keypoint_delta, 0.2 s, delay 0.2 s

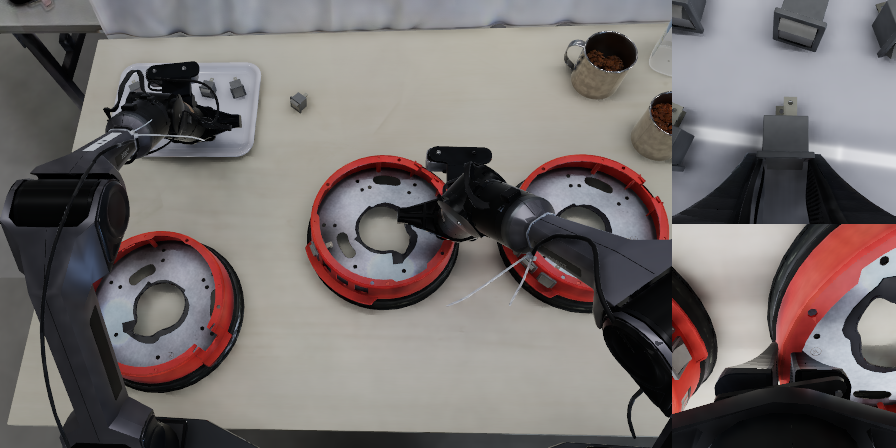R 121 790 325, 3 97 25, -100 1 9, 8. L -286 830 534, -3 88 47, 100 1 3, 23. Camera 853, -6 92 39, 100 7 0

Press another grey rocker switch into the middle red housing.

R502509499495502495512502494 L508449476483488521496482526
